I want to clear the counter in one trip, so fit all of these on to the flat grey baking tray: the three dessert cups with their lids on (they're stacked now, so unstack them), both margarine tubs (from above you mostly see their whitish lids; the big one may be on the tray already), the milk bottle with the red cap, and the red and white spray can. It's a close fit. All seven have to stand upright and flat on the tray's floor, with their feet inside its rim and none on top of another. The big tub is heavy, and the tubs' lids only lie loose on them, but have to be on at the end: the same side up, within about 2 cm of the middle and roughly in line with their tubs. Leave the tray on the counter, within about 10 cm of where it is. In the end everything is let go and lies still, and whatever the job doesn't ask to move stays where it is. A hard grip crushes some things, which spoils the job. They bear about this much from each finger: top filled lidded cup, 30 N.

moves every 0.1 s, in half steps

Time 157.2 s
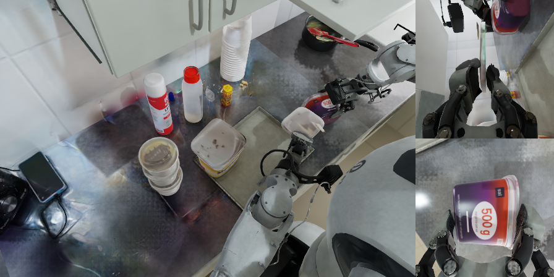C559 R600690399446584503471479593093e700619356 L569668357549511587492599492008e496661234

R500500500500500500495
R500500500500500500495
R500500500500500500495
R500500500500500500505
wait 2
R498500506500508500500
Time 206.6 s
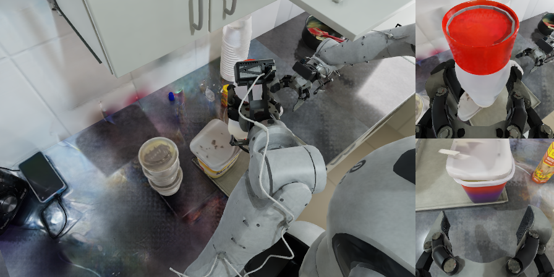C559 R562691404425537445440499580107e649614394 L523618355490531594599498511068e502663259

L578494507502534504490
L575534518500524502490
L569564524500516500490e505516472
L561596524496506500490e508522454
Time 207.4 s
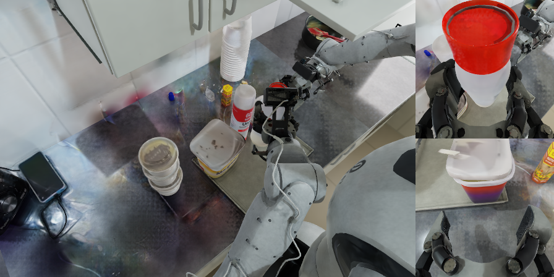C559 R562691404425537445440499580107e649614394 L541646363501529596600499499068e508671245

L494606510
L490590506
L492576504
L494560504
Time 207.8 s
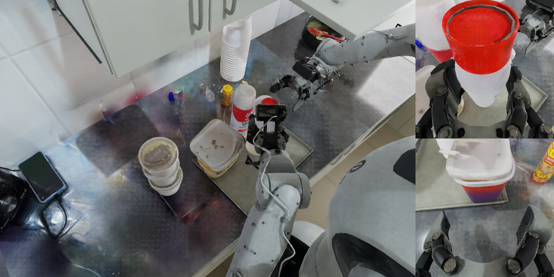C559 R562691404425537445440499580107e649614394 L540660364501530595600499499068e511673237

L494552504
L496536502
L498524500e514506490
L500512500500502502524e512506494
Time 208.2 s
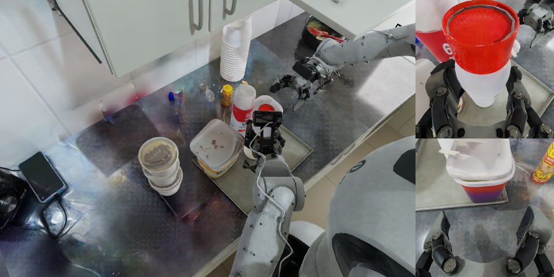C559 R562691404425537445440499580107e649614394 L539668365501531595600500499068e512673235

L500504502500500500524
L498502502500500500516
L500502500
hold
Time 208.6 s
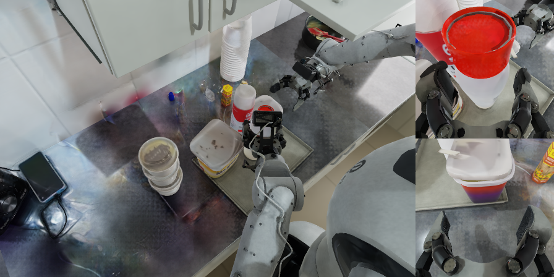C559 R562691404425537445440499580107e649614394 L539668365501530595600499499090e513674234

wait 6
L499498474
L498496448
L472482437498500500500
L446470438494500498500
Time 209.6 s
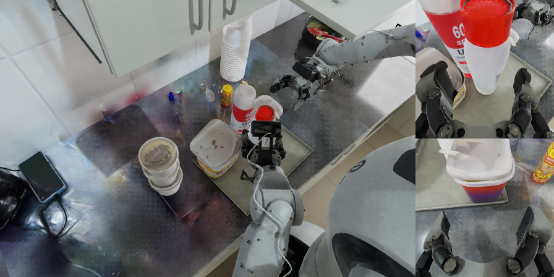C559 R562691404425537445440499580107e649614394 L536666355502533594600499498090e510670224

L412452445494498502510
L392444451494498502510
L382438452494494502512e468452449
L380434450494490504507e476454453
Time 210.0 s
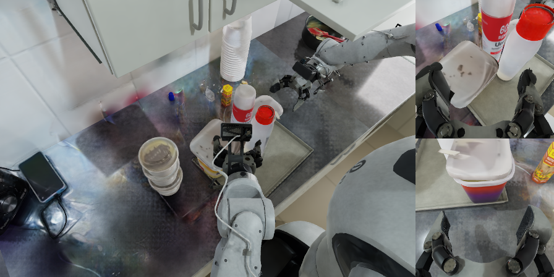C559 R562691404425537445440499580107e649614394 L519658345502538592600498498101e503661214

L384438444496488504510
L384444438496488504507
L386466430494488502510
L381482424494486502507
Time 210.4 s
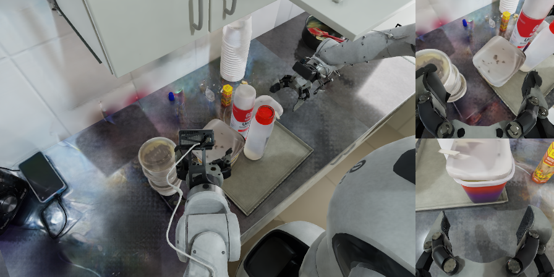C559 R562691404425537445440499580107e649614394 L494647331495542591600499506114e502650201

L391508415492486500507e550492440
L399526407492486500500e566514450
L415538423496488498500
L428542440498490498500
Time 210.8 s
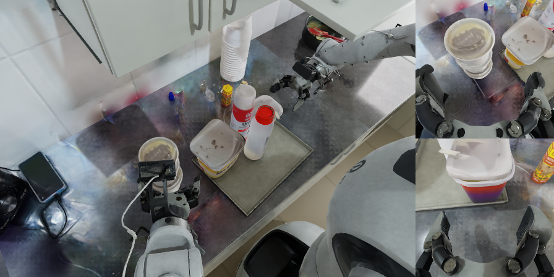C559 R562691404425537445440499580107e649614394 L476652315489546588599501513119e511650192

L451536482498494496500
L468530513
L487514516
L496504506
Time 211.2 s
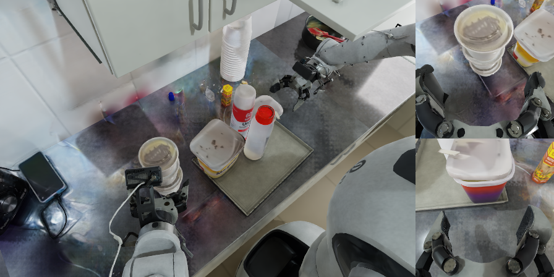C559 R562691404425537445440499580107e649614394 L470657315488547587599499514119e511650192

hold
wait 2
L497506520
L493514538
L494518554
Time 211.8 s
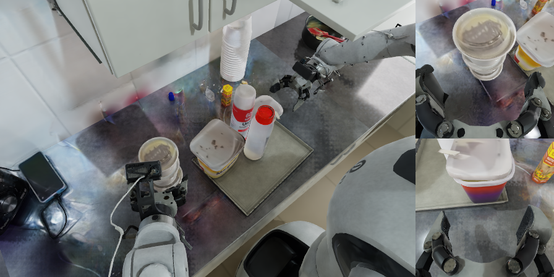C559 R562691404425537445440499580107e649614394 L469659320487547587599499515119e507650195

L492518564
L492512562
L492504558
L494498550
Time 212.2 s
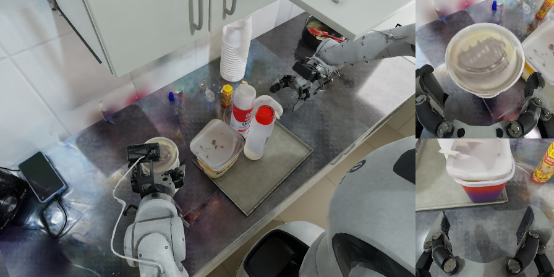C559 R562691404425537445440499580107e649614394 L467662331487547587599499515119e501651203

L495498544
L499498526502500500494
L500498510500500500494
L500498502500500500487
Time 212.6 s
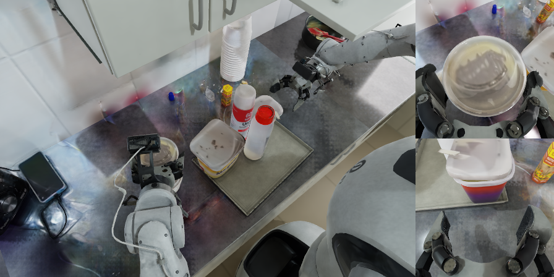C559 R562691404425537445440499580107e649614394 L467662336487547587599500515112e498653209

L500498500500500500487
L500500500500500500490
L500500500500500500492
L500500500500500500494
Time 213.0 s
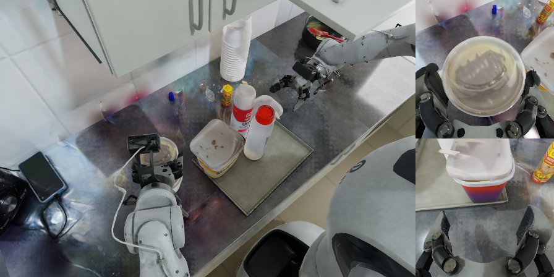C559 R562691404425537445440499580107e649614394 L467662336487547587599500515109e498653209

L500500500500500500494
L500492500500500500504
L500484500
L500470500
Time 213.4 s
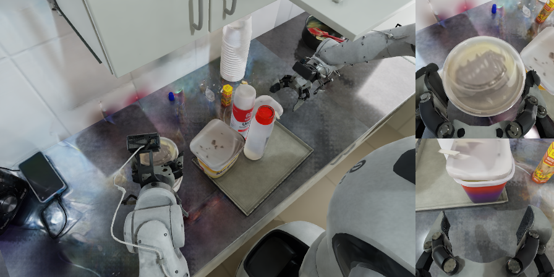C559 R562691404425537445440499580107e649614394 L467661336488548587599499515109e498653209

L500460502
L498470502
L498486502
L500494500
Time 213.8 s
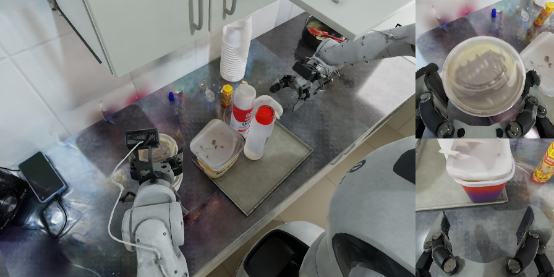C559 R562691404425537445440499580107e649614394 L467657336487547587599499515109e497652210

L500494500
L500494500
L498494500
L500496500
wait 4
L520480505500504500500
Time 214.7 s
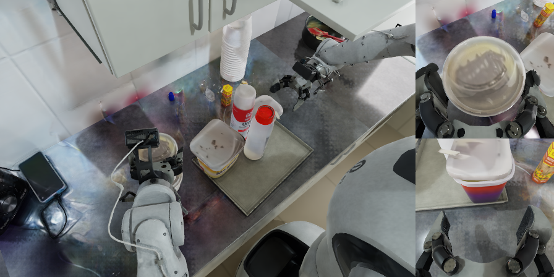C559 R562691404425537445440499580107e649614394 L468656336488547587599499514109e497652210

L542462511500506500500
L577454520502512502500
L601458525502518500500
L615460526500520500500
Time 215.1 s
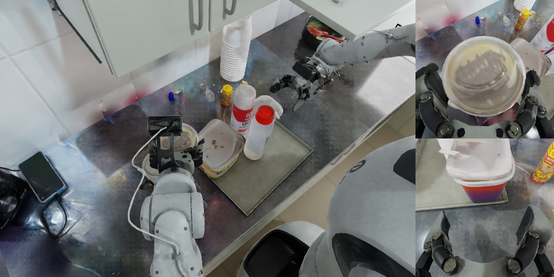C559 R562691404425537445440499580107e649614394 L480649339494547588600499507109e495652213

L615460524502518500500
L617458524502516500500
L617460522500516500500
L617454520502516502500
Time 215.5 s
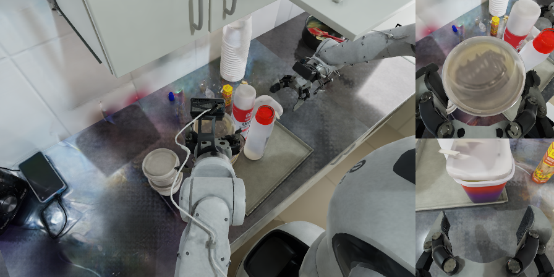C559 R562691404425537445440499580107e649614394 L506640344504548588600499496109e492653225

L615452518502514502500
L615452518502514502500
L617454520502516502500
L619464522502518500500
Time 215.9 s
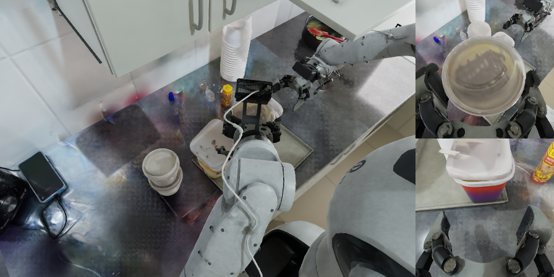C559 R562691404425537445440499580107e649614394 L525632347510548587599499489109e489653240

L621470526502520500500e483460591
L619488532500526502500e489460580
L613504538500530504500
L608528545500530502500
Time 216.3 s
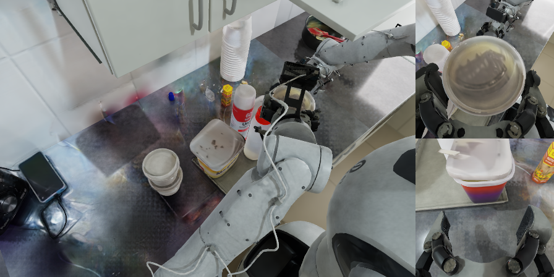C559 R562691404425537445440499580107e649614394 L552630355527546584595500469109e489648258

L602544547500528500500
L587570543498522500500e529520535
L575588542496518500500e531528521
L553608528496506500500
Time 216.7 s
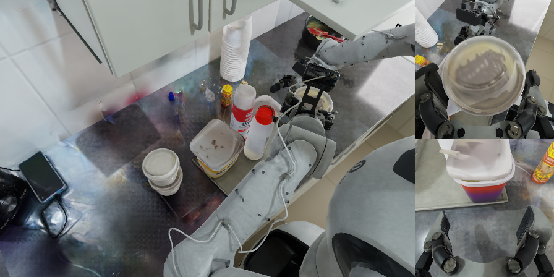C559 R562691404425537445440499580108e649614394 L567641363538546580590501457109e494652265

L539616521496494498500
L524626505496484498500
L512626500496478500500
L504630490494474500500
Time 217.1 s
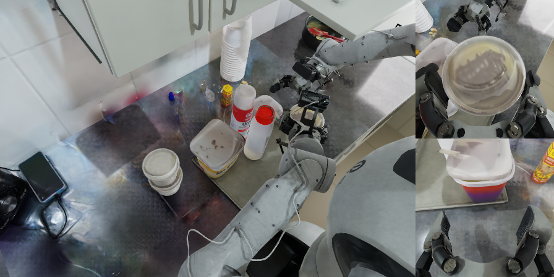C559 R562691404425537445440499580108e649614394 L570663367529546584595501468109e500661260

L498628490496472498500e550556452
L502612492496480498500e549550456
L510596494496488498500
L510568500
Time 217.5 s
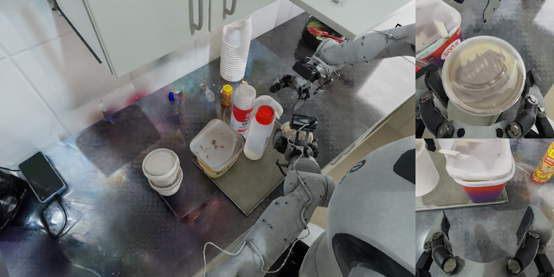C559 R562691404425537445440499580108e649614394 L569687366514546588599500484109e509670252

L510554502
L508532504
L508520502
L508510500500502498514
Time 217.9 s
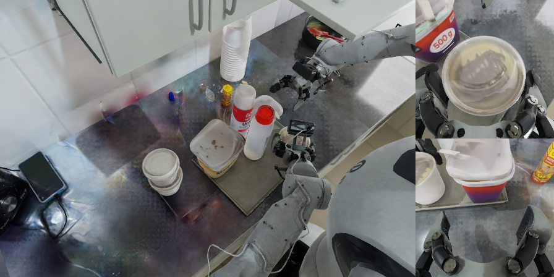C559 R562691404425537445440499580108e649614394 L569693367514547587599500484109e511672251

L508504500500502498512
L504502500498500500509
L502504498
hold
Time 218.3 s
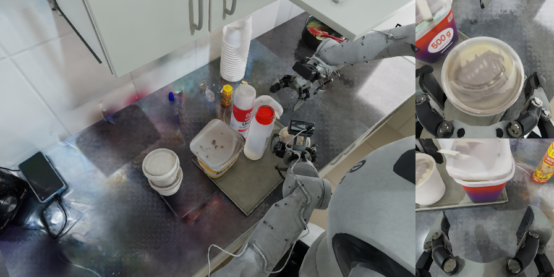C559 R562691404425537445440499580108e649614394 L570693367515547587599500484120e510672250

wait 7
L497498476
L492496450
L486504424502510500500
L483510413506520498500
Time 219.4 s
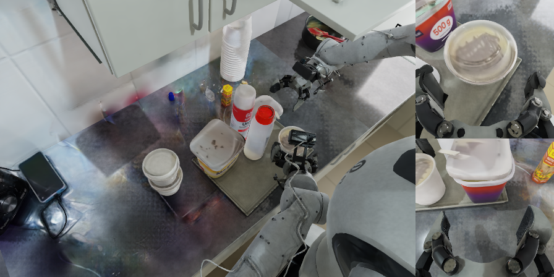C559 R562691404425537445440499580108e649614394 L569693356520545587598500478120e506669240

L463520407506526498500
L449522408508532498500
L415508421506514500500e460424385
L398496429502496500500e477424395
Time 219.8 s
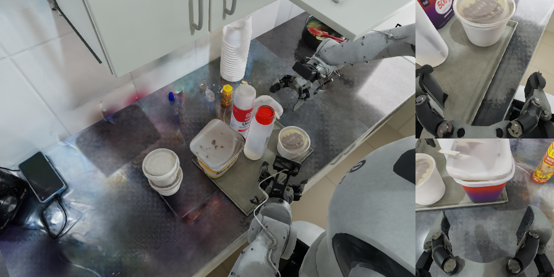C559 R562691404425537445440499580108e649614394 L557695338534540585593499464120e496655218

L392478441498480500500
L384472452494470502500
L387460462496468502500
L387460466494466504500
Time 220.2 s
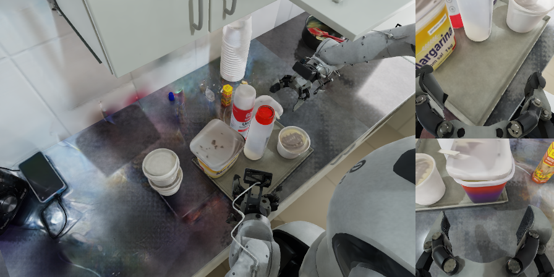C559 R562691404425537445440499580108e649614394 L536690330518543589598498481120e493641204

L385458472492468504500
L385458476492472502500
L381456480494478504500
L379456482496482504500
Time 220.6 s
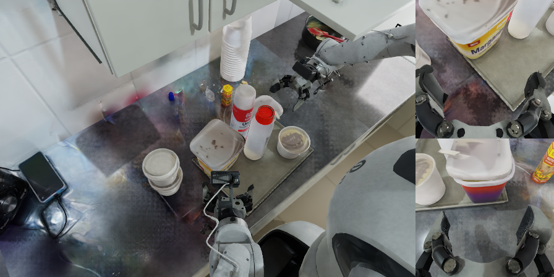C559 R562691404425537445440499580108e649614394 L510682324498549587600498503120e492623197

L377458478498488504500
L377462472498490504500
L377466460500490504500
L380468454502490504500
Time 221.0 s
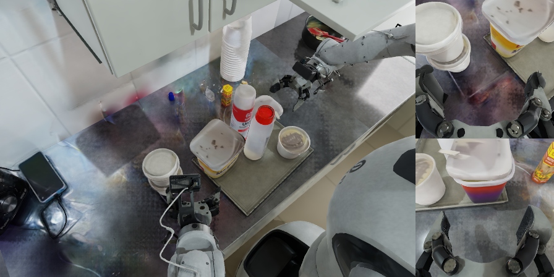C559 R562691404425537445440499580108e649614394 L487675317493549587600498509120e494608192

L391480462502490504500
L405486473504492504500
L436496498502494502500e494502506
L457504519e486530510
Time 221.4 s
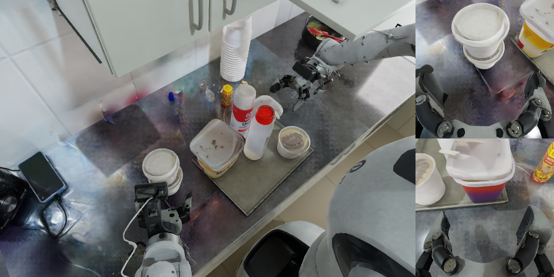C559 R562691404425537445440499580108e649614394 L471673314488548587599500514120e495603191

L485504519
L494498508
hold
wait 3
L497506518
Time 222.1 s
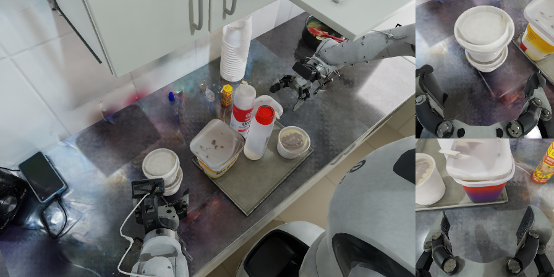C559 R562691404425537445440499580108e649614394 L469673316487547587599499515120e494606192

L495514536
L492514556
L488512566
L488506566
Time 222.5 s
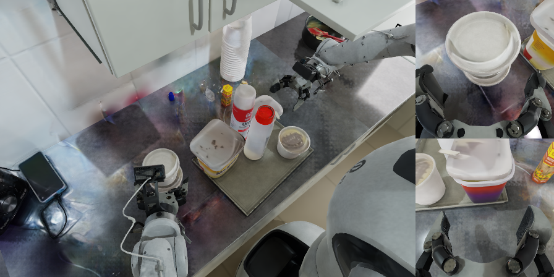C559 R562691404425537445440499580108e649614394 L468678325488549587599500514120e491620197

L490500560
L490496550
L491494542
L495496524502498500494
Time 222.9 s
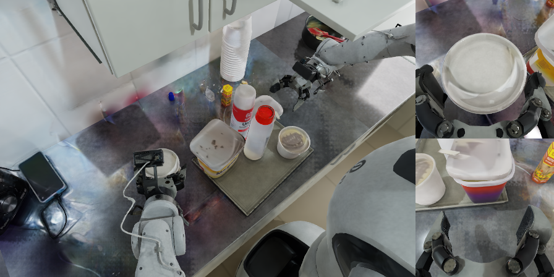C559 R562691404425537445440499580108e649614394 L467678336488548587599499514119e489631204

L498498508502498500494
L498500500502500500487
L500500500500500500487
L498502498500498500489
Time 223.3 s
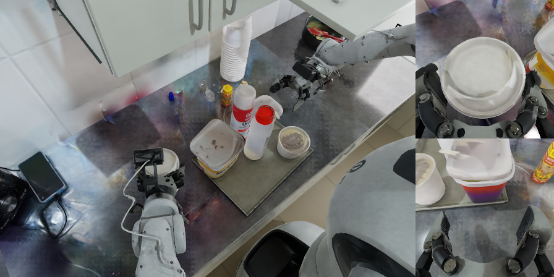C559 R562691404425537445440499580108e649614394 L467677337487547588599499515111e488632205

L498502498500498500490
L500502498500500500494
L500502498498500500494
L498494498498500500494
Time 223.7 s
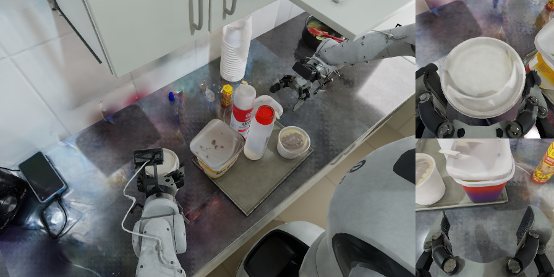C559 R562691404425537445440499580108e649614394 L467677337487547587599499515111e489632205

L500484500500500500504
L500472500
L500460504
L496466506
